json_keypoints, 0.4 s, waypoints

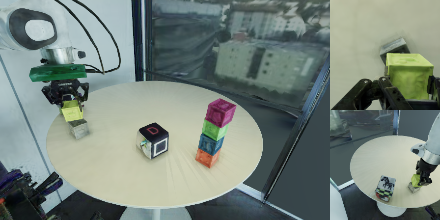R 420 142 111, 1 0 -100, -83 56 -1, 49. Camera 173 -440 429, 71 50 -49, 59 -80 4
{"arm": {"points": [419.1, 141.9, 230.9, 449.1, 123.1, 111.1, 391.9, 161.6, 110.6]}}

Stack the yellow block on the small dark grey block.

{"arm": {"points": [422.0, 140.8, 230.5, 433.2, 133.1, 110.4, 409.3, 149.3, 110.6]}}
